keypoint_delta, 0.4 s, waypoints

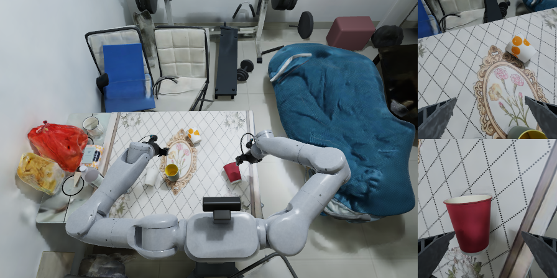R 180 1204 501, -29 96 -3, 92 29 25, 82. L -260 1121 556, 15 82 55, 96 0 -27, 83. Camera 1315, -1 88 48, 100 1 0

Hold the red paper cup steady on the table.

R448497498530512464531495476
